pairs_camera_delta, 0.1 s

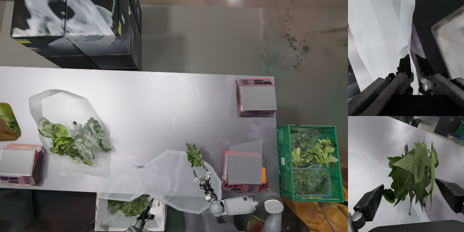R 193 409 1283, -34 -77 54, 81 -53 -24, 88. L -174 692 1360, 40 -51 76, -37 67 65, 9. Camera 1458, 0 -13 -99

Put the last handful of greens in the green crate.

R: position x=+1 y=-2 z=+11 rotation rx=-1.5 ry=+0.6 rz=+1.0 | L: position x=+0 y=+0 z=+0 rotation rx=+0.0 ry=-0.1 rz=+0.0 grip=-9
